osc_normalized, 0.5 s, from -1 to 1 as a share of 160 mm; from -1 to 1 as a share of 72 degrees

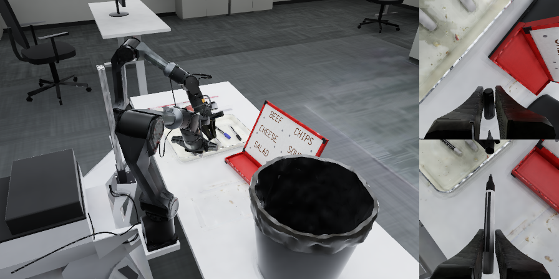R 200 -77 139, 31 35 -88, 76 -65 0, 13. L 304 47 111, 21 -47 -86, 70 -54 47, 14. Camera -132 -993 840, 32 77 -55, 92 -38 -1

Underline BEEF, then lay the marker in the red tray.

[0.482, 0.004, 0.280, 0.002, 0.009, -0.190, 1.00, -0.019, 0.150, 0.001, 0.002, 0.000, 0.003, 1.00]
